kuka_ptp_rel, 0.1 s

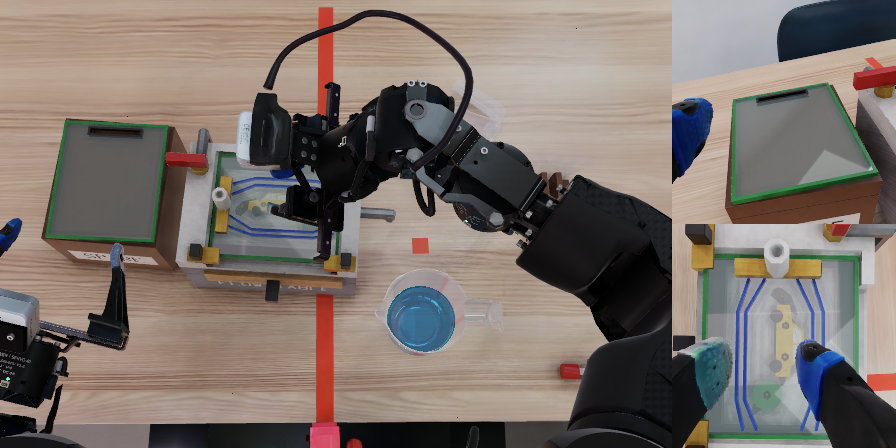R joints 54 26 -69 85 56 34 -52, 296 44 186, 4 60 -80, 100 -7 -1, 31. L joints 36 -22 -16 94 -10 -22 -33, 246 239 200, 97 -24 -1, -24 -96 -11, 91. Camera 44 -13 896, 29 0 -96, -1 -100 0

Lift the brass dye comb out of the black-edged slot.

R: PTP_REL {A1 0.00, A2 -0.82, A3 0.08, A4 -1.09, A5 -0.30, A6 0.18, A7 0.66}
R: GRIP(32.2)
L: GRIP(90.4)
